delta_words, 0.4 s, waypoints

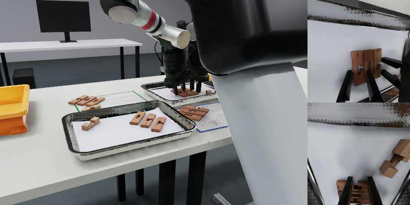R 187 304 987, 1 100 0, 51 0 -86, 29. L 112 296 947, 19 93 33, 81 -34 48, 29. Camera 323, 0 35 94, 100 -1 0

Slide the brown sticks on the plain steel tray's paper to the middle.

R right 2 down 1 near 3 cw 2 close 1 L right 8 up 3 away 4 cw 2 close 1
